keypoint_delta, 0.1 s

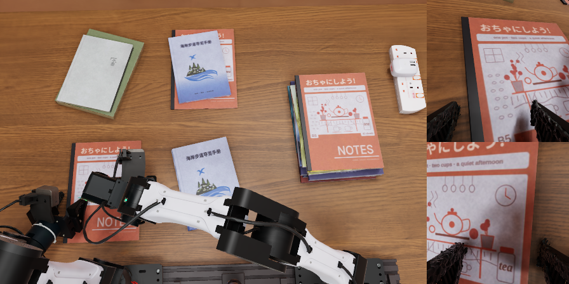R -207 874 180, -27 90 35, 96 25 11, 63. L -346 876 151, 27 54 79, 96 -22 -18, 63. Camera 897, 0 95 32, 100 0 0

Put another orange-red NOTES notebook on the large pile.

R492504495498502495508503493 L508502506505509492497515490
